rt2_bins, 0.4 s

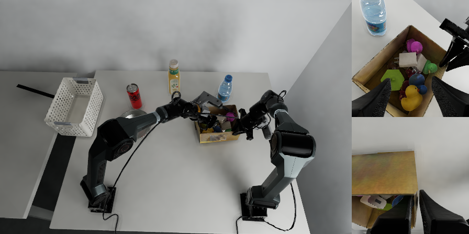R 286 -244 92, -8 43 -90, -99 -12 3, 14. L 323 -127 134, 31 -59 -75, -69 -68 25, 68. Camera -167 -8 939, 52 3 -85, 5 -100 -1

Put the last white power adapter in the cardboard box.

0 131 128 139 135 114 128 163 126 130 131 128 128 128 72
